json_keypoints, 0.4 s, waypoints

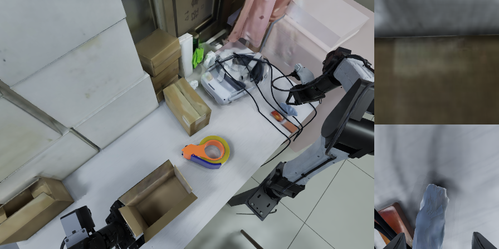R 159 -583 72, 23 1 -97, -45 -88 -11, 45. L 243 100 56, -6 -71 -70, 100 -9 0, 95. Camera 145 -5 750, 30 -28 -91, -69 -73 0
{"right": {"points": [131.2, -583.7, 188.3, 173.7, -554.2, 75.2, 144.3, -611.5, 67.8]}, "left": {"points": [250.5, 185.9, 139.4, 300.2, 95.3, 55.5, 185.4, 105.4, 55.7]}}

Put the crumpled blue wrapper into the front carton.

{"right": {"points": [140.3, -583.7, 162.4, 182.1, -551.6, 49.9, 152.7, -608.0, 41.2]}, "left": {"points": [249.6, 187.5, 138.7, 295.3, 98.2, 53.5, 187.6, 108.0, 54.2]}}
